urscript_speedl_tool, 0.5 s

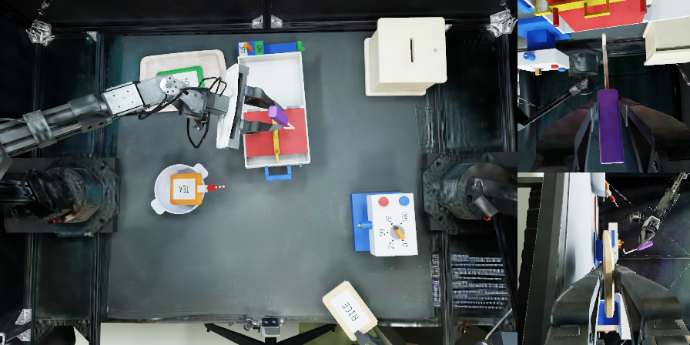R 208 821 -316, -73 2 69, -2 -100 0, 9. L 21 652 152, 84 54 -10, 11 1 99, 20. Camera 871, -2 100 7, 100 2 0

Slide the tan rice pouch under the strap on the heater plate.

speedl(in_tool([0.000, 0.000, 0.000, 0.00, 0.00, 0.00]), a=5) # right
rq_move(255) # right
speedl(in_tool([0.000, 0.000, 0.000, 0.00, 0.00, 0.00]), a=5) # left
rq_move(255) # left
